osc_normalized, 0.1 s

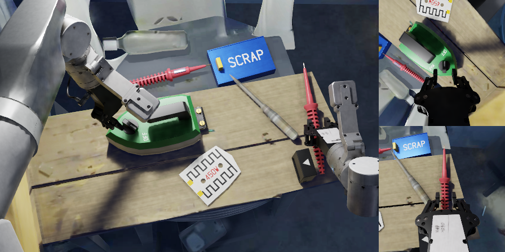R 409 -266 107, 68 -8 -73, -12 -99 0, 28. L 493 112 168, -25 -24 -94, -68 74 -1, 33. Camera 124 68 1119, 32 -7 -95, -22 -97 0

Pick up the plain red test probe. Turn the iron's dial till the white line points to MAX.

[0.000, 0.000, 0.000, 0.000, 0.000, 0.000, 0.19, 0.000, 0.000, 0.000, 0.000, 0.000, 0.000, 0.06]
